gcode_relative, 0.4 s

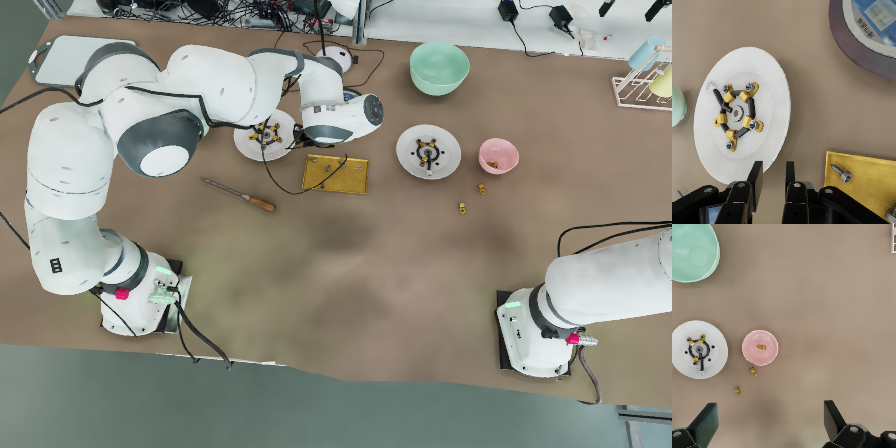R 521 -539 510, -2 0 -100, -3 -100 0, 88. L 438 140 99, 27 54 -80, 9 -84 -54, 22. Camera -230 -12 1044, 40 3 -92, 9 -100 1

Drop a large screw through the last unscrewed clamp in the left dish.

T2 G91 G1 X-4.9 Y-11.7 Z-11.6 A-5.8 B-9.0 C12.9 S21.6
